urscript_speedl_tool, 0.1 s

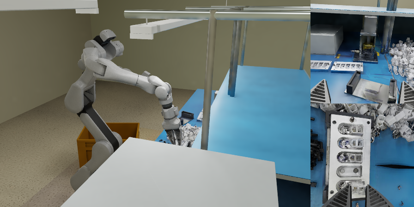R 126 755 1388, 24 97 1, 90 -22 -37, 23. L 57 649 2027, 87 36 -33, -34 -2 -94, 119. Camera 848, 0 34 94, 100 0 0

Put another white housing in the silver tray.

speedl(in_tool([-0.007, -0.007, 0.013, 0.00, 0.00, 0.00]), a=5) # right
rq_move(221) # right
speedl(in_tool([0.000, 0.000, 0.000, 0.00, 0.00, 0.00]), a=5) # left
rq_move(2) # left
